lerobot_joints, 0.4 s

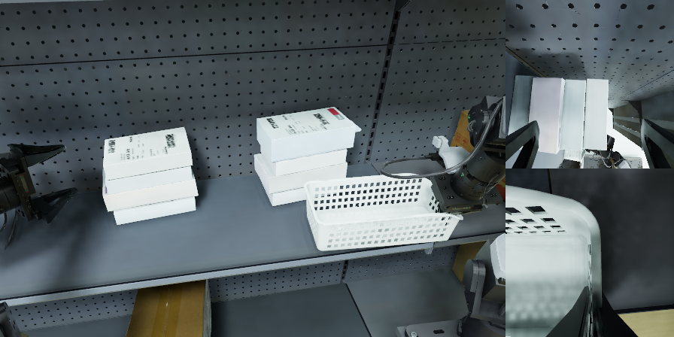R joints -22 74 33 -29 -7 -19, 246 -388 41, 37 -2 -93, -4 -100 0, 6. L joints 30 110 28 69 77 -79, 353 322 117, 67 -74 -5, 6 -1 100, 90. Camera -251 40 503, 83 -10 -56, -12 -99 0
{"right_j1.pos": -22.4, "right_j2.pos": 74.3, "right_j3.pos": 33.4, "right_j4.pos": -28.7, "right_j5.pos": -7.0, "right_j6.pos": -18.6, "right_grip.pos": 6, "left_j1.pos": 29.6, "left_j2.pos": 110.0, "left_j3.pos": 27.9, "left_j4.pos": 68.8, "left_j5.pos": 76.7, "left_j6.pos": -79.1, "left_grip.pos": 91}

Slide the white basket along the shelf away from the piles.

{"right_j1.pos": -26.6, "right_j2.pos": 76.2, "right_j3.pos": 35.7, "right_j4.pos": -28.0, "right_j5.pos": -10.4, "right_j6.pos": -24.4, "right_grip.pos": 5, "left_j1.pos": 29.6, "left_j2.pos": 110.0, "left_j3.pos": 27.9, "left_j4.pos": 68.8, "left_j5.pos": 76.7, "left_j6.pos": -79.1, "left_grip.pos": 91}
